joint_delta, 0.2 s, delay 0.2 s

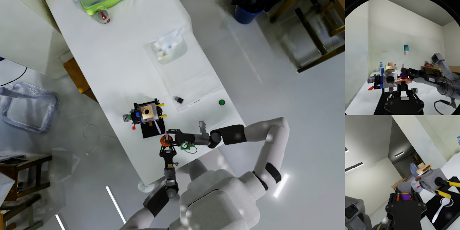R joints 23 52 -85 -110 73 -47 11, 329 19 213, 59 75 29, 74 -36 -56, 43. L joints -14 49 91 -111 -3 -32 61, 304 41 167, 87 -46 19, -46 -89 -2, 16. Camera 352 -34 1318, 5 -2 -100, -55 -84 -1

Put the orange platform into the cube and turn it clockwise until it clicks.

R501500500501502500502511 L500500500500502499500484
